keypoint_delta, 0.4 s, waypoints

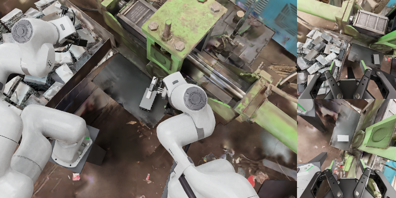R 90 1059 331, -14 94 32, 31 -26 91, 88. L -301 990 558, 19 88 43, 94 -3 -35, 88. Camera 1379, 0 96 29, 100 0 0

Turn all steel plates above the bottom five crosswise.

R433564553552503465440514473
